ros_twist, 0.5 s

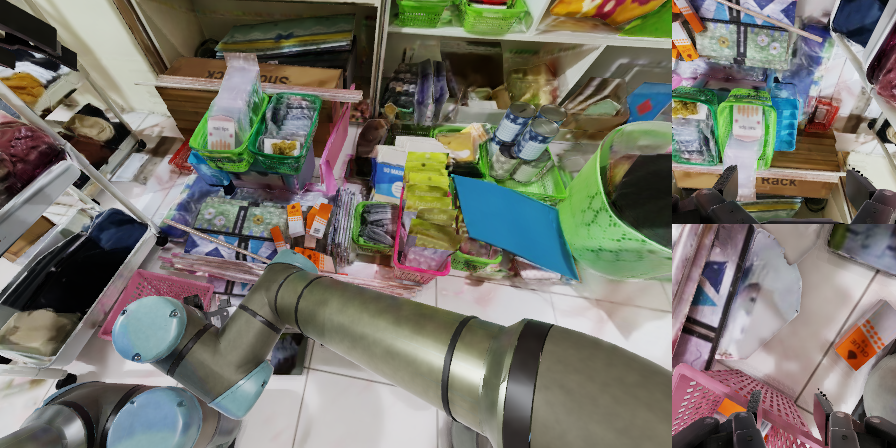R 163 319 117, 13 27 -96, -92 -32 -21, 45. L 440 441 551, 55 0 -84, -1 100 0, 87. Camera 77 0 750, 51 6 -86, 7 -100 -3

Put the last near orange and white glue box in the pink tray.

right_twist: {linear: {x: -0.068, y: -0.166, z: -0.030}, angular: {x: 0.37, y: 0.26, z: -0.78}}
right_gripper: {position: 0.045}
left_twist: {linear: {x: 0.000, y: 0.000, z: 0.000}, angular: {x: 0.00, y: 0.00, z: 0.00}}
left_gripper: {position: 0.087}
